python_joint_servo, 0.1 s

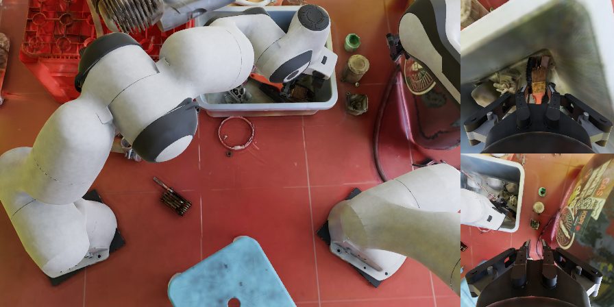R joints -24 -43 -25 -149 -17 108 -48, 339 -396 323, 0 1 -100, 21 -98 -1, 24. L joints 1 37 4 -101 -4 138 17, 387 -188 59, 0 0 -100, -92 40 0, 46. Camera -138 11 1185, 28 -3 -96, -1 -100 2
right.servo_j([-0.423, -0.749, -0.438, -2.597, -0.303, 1.878, -0.846])
right.gripper.move(0.024)
left.servo_j([0.014, 0.644, 0.074, -1.762, -0.068, 2.403, 0.295])
left.gripper.move(0.046)

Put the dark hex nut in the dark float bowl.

right.gripper.move(0.025)
left.servo_j([0.013, 0.640, 0.075, -1.769, -0.067, 2.405, 0.292])
